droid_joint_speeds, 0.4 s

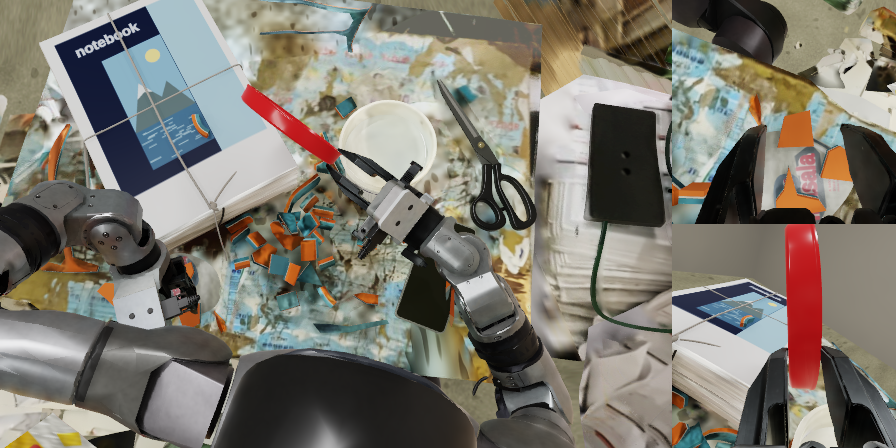R joints -25 -22 32 -25 14 17 22, 265 69 183, 42 91 -1, 86 -40 32, 18. L joints -25 112 -57 -14 1 -61 -54, 53 230 76, -45 -25 -86, -50 87 1, 42. Camera 63 20 704, 24 6 -97, 26 -97 0

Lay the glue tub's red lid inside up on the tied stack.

[-0.06, 0.01, 0.36, 0.13, -0.75, -0.28, -0.27, 1.00, 0.00, 0.00, 0.00, 0.00, 0.00, 0.00, 0.00, 0.48]
